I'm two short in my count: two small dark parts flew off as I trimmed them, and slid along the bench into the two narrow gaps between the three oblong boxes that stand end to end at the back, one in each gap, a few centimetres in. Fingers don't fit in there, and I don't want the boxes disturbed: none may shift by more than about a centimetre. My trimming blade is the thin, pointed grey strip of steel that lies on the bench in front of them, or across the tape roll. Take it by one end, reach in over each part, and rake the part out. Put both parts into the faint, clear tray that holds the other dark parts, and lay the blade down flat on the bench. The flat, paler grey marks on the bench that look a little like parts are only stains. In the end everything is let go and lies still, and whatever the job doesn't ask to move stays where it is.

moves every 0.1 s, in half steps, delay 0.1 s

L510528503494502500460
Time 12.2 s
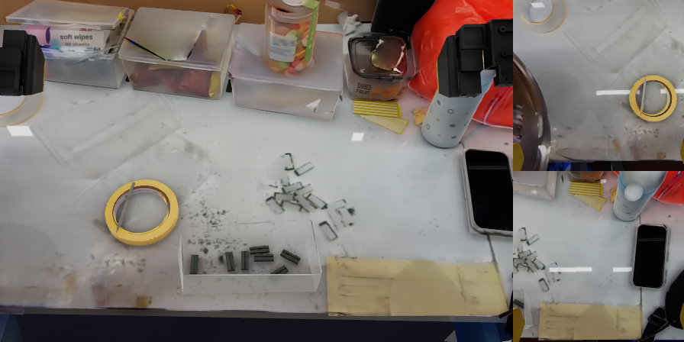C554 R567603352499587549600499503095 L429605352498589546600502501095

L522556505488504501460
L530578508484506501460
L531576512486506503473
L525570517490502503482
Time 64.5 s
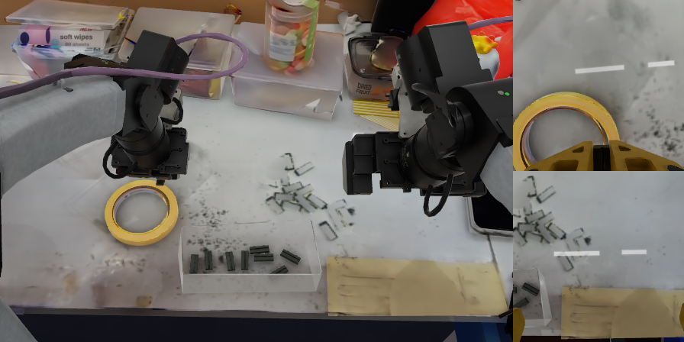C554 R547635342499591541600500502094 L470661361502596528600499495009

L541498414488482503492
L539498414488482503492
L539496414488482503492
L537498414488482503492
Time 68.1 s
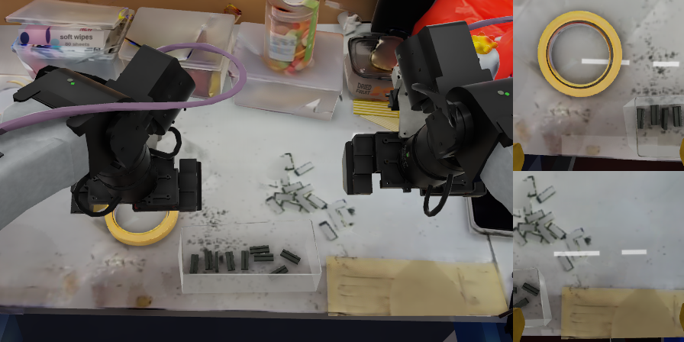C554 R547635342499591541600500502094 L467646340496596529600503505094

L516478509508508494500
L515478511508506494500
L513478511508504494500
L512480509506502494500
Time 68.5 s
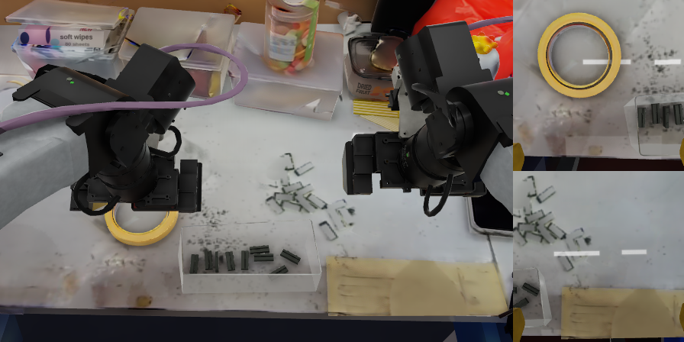C554 R547635342499591541600500502094 L468645340496595530600503503094

L510488505504502494500
L506496502
L504500500
L504502500
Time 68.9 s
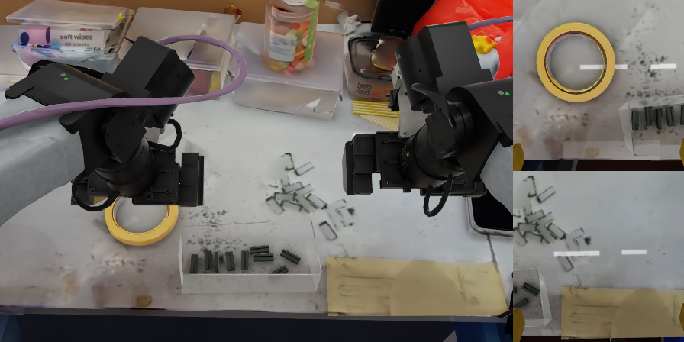C554 R547635342499591541600500502094 L468643341498595533600502502094

hold
hold
hold
hold
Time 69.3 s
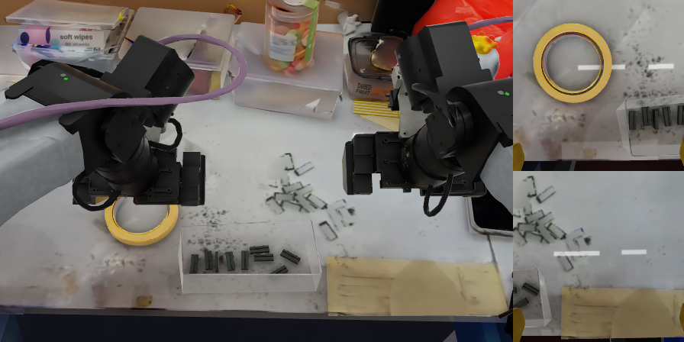C554 R547635342499591541600500502094 L469643341499594533600500501094

hold
hold
hold
hold
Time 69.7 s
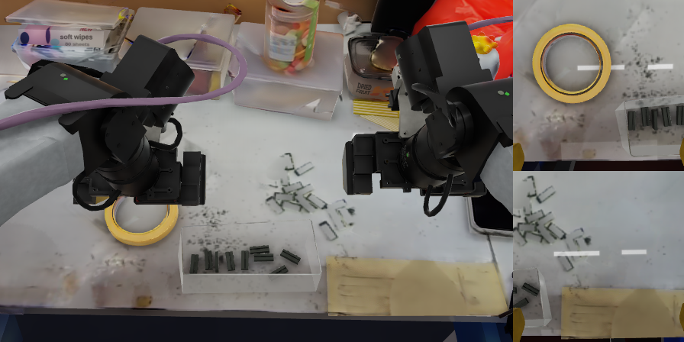C554 R547635342499591541600500502094 L469643341499594533600500501094

hold
hold
hold
hold
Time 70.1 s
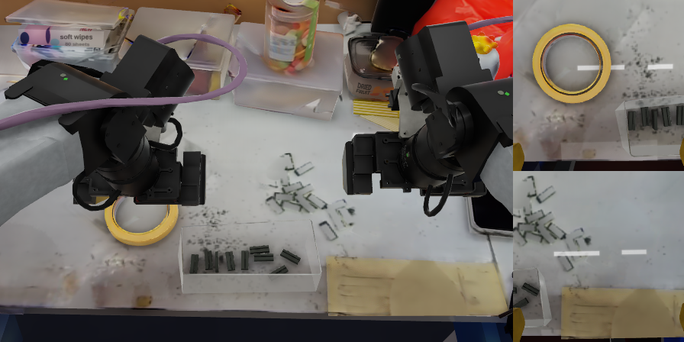C554 R547635342499591541600500502094 L469643341499594533600500501094

hold
hold
hold
hold
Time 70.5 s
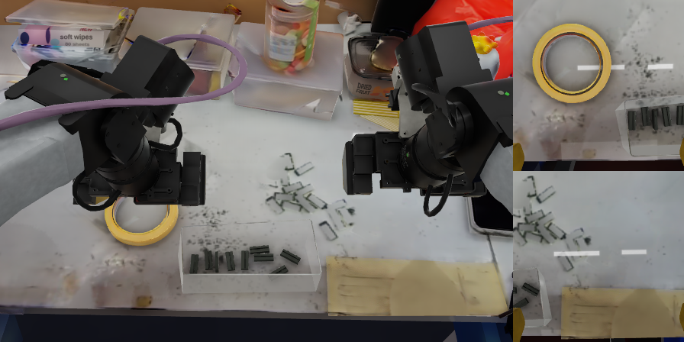C554 R547635342499591541600500502094 L469643341499594533600500501094

done
